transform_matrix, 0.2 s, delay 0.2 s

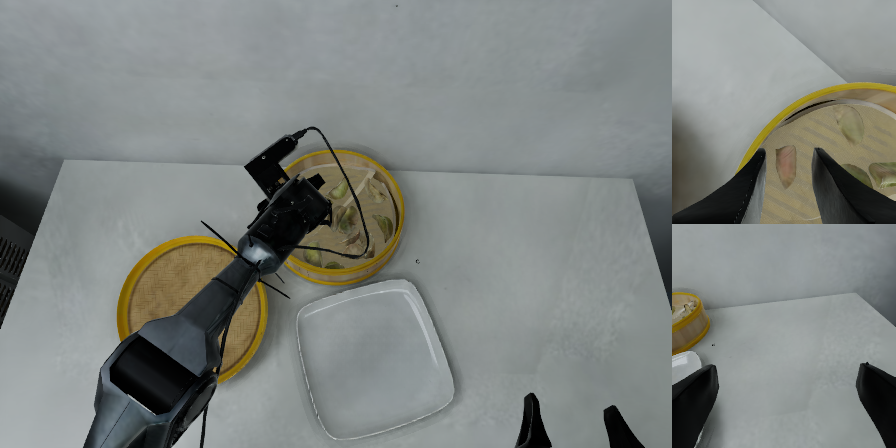R 177 -306 161, 96 -9 -26, -12 -99 -8, 102. L 511 108 99, 45 26 -85, 64 -76 11, 31. Camera 149 0 777, 43 1 -90, 2 -100 -1
right matrix: 0.253 -0.117 0.960 0.177 -0.107 -0.990 -0.092 -0.306 0.961 -0.079 -0.263 0.161; gripper: 0.102
left matrix: 0.624 0.637 0.452 0.511 0.592 -0.763 0.258 0.108 0.510 0.107 -0.854 0.099; gripper: 0.031

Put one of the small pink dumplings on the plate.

right matrix: 0.253 -0.117 0.960 0.177 -0.106 -0.990 -0.093 -0.306 0.962 -0.079 -0.263 0.161
left matrix: 0.627 0.635 0.451 0.511 0.585 -0.767 0.266 0.104 0.514 0.097 -0.852 0.098; gripper: 0.030
